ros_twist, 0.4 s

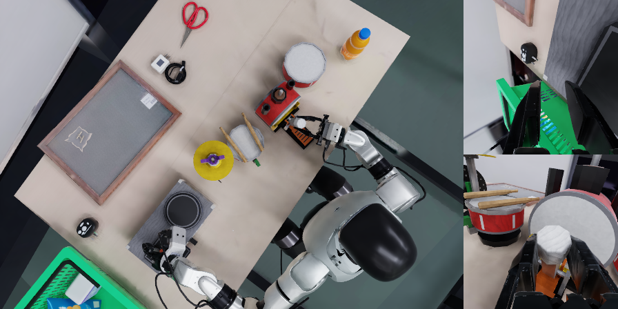R 279 -130 95, 85 52 -4, 52 -84 16, 29. L 293 427 136, 66 34 -67, -61 -28 -74, 23. Camera 257 149 1194, 7 -6 -100, -66 -75 0

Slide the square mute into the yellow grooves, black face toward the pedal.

right_twist: {linear: {x: 0.000, y: 0.000, z: 0.000}, angular: {x: 0.00, y: 0.00, z: 0.00}}
right_gripper: {position: 0.000}
left_twist: {linear: {x: -0.174, y: -0.021, z: 0.025}, angular: {x: 0.17, y: -0.50, z: -0.31}}
left_gripper: {position: 0.024}
